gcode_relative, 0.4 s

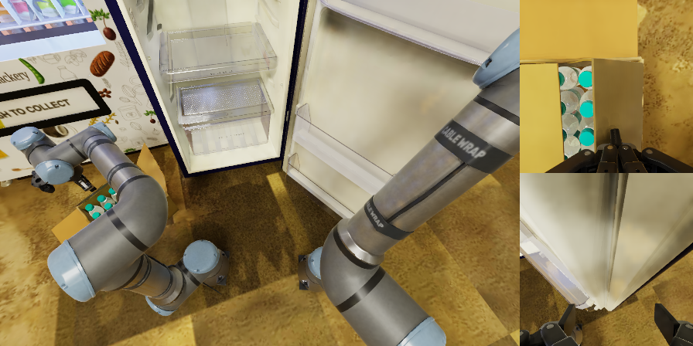R 151 -451 723, 48 1 -88, -1 -100 -2, 88. L 227 695 254, -1 0 -100, 61 79 -1, 0. Camera -179 -5 1087, 52 4 -85, 5 -100 -1

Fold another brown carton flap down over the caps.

T2 G91 G1 X-5.9 Y-9.0 Z-23.0 A0.0 B0.0 C0.0 S0.1
